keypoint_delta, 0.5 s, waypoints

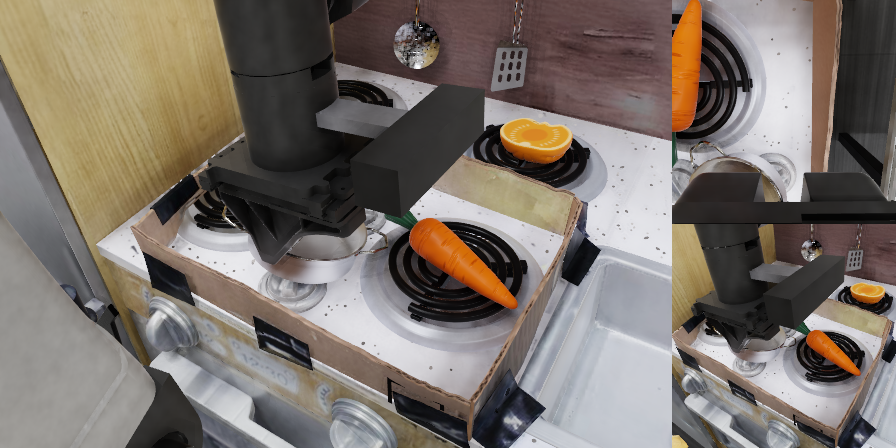R -67 290 315, 6 99 -10, -57 -5 -82, 3. Camera 340, -4 65 76, 100 7 0

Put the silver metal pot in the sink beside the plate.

R502465505502499507508501514
